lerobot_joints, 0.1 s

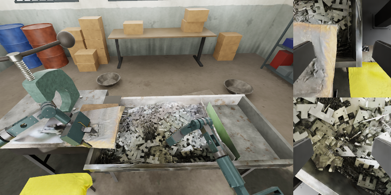R joints -79 89 75 -92 12 82 -21, 543 -157 204, 29 22 -93, 60 -80 0, 80. L joints -112 -50 131 -110 -61 82 45, 487 318 313, 0 -40 -92, -100 0 0, 80. Torso joints 84. Base. Camera 104 0 957, 75 1 -66, 0 -100 -2
{"right_j1.pos": -79.3, "right_j2.pos": 88.8, "right_j3.pos": 74.6, "right_j4.pos": -92.4, "right_j5.pos": 11.7, "right_j6.pos": 82.4, "right_j7.pos": -20.6, "right_grip.pos": 100, "left_j1.pos": -112.1, "left_j2.pos": -50.4, "left_j3.pos": 131.3, "left_j4.pos": -110.3, "left_j5.pos": -61.2, "left_j6.pos": 81.8, "left_j7.pos": 45.0, "left_grip.pos": 100, "t1.pos": 84.0, "forward.pos": 0.0, "left.pos": 0.0, "turn_left.pos": 0.0}

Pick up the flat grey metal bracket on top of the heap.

{"right_j1.pos": -79.3, "right_j2.pos": 88.8, "right_j3.pos": 74.6, "right_j4.pos": -92.4, "right_j5.pos": 11.7, "right_j6.pos": 82.4, "right_j7.pos": -20.6, "right_grip.pos": 100, "left_j1.pos": -112.0, "left_j2.pos": -50.4, "left_j3.pos": 131.3, "left_j4.pos": -110.3, "left_j5.pos": -61.2, "left_j6.pos": 81.8, "left_j7.pos": 45.0, "left_grip.pos": 100, "t1.pos": 84.0, "forward.pos": 10.1, "left.pos": -1.2, "turn_left.pos": 0.0}
